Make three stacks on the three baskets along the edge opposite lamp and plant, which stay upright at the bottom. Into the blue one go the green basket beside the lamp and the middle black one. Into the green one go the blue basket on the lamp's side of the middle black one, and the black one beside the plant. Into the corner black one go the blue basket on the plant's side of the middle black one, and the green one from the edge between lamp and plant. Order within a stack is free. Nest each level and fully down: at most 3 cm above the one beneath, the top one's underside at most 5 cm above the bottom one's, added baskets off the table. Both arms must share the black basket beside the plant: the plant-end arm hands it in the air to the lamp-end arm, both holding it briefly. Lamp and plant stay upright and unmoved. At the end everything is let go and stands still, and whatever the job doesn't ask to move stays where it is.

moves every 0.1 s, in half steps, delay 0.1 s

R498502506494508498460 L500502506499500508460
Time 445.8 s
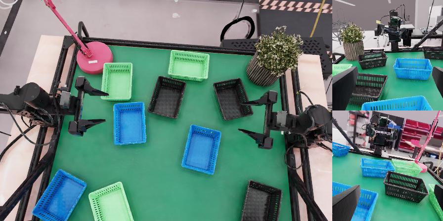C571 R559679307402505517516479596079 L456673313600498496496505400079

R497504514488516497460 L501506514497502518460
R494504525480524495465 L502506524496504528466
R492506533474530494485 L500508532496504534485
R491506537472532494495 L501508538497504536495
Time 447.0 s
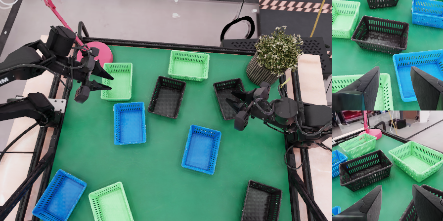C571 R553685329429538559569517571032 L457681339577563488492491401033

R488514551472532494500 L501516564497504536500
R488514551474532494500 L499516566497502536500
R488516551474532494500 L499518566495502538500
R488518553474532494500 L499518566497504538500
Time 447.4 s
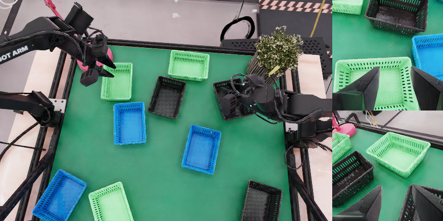C571 R550688339446553565583524550032 L457684352558580485493487401033

R486518553472532494500 L499518566497504536500
R486518553474532494500 L499520564497504536500
R488520553474532494500 L501522564495502536500
R488522551474530494500 L500524558495502536500
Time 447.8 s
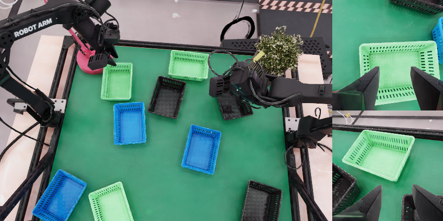C571 R547692350464567564593527524032 L457689364535592481494482402033

R489520545476528496500 L500522550496504532500
R492514531484520497500 L498516532498504522500
R494514525486516497500 L500516524497502518500
R496514522486514497500 L499516520497502518500
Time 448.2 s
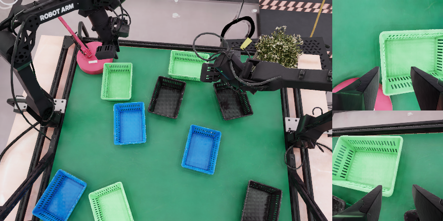C571 R545696357475577559596526506032 L456693372518596478496478402033

R495512520488514497500 L499514518499502518500
R497512516490512499500 L499510514499502514500
R497508512494510498500 L501508510499500510500
R499508510494508498500 L500508506499500508500
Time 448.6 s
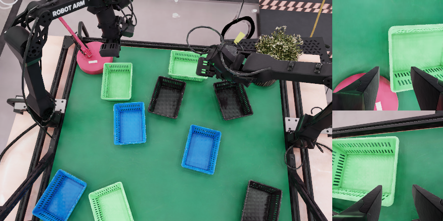C571 R545698361482581555597525495032 L456695375508597477497477403033

R499508508494506498500 L500510504499500508500
R499506508494506498500 L498510502499500508500
R498508506494508498500 L500508502499500508500
R496506506494508498500 L500508500499502508500
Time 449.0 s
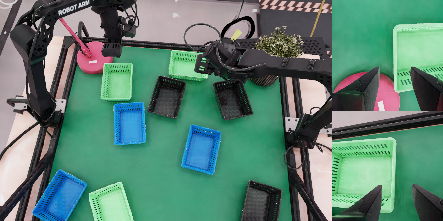C571 R545700362486584553597523490032 L456697376503597476499476403033

R498508504496506498500 L500508502500502506500
L500504502
hold
hold
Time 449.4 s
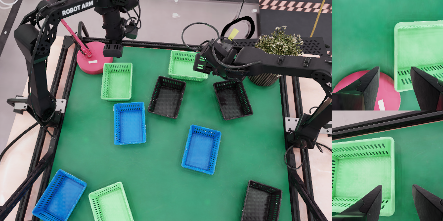C571 R544701362488585551597522487032 L456698376500597476499476403033

hold
R495516508 L495522492500498500500
R489532519500500502500 L489542485498496500500
R488540525 L491554483
R492542525 L495554484500496500500
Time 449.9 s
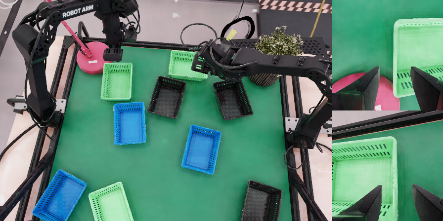C571 R542705365487585552596523487032 L455705373500597476500476403033

R495532520500500500492 L499544488500498500492
R497524514500500500492 L499532490500498500492
R498510506500500500471 L502514498500500500471
R498504500500500500475 L500506498500500500475
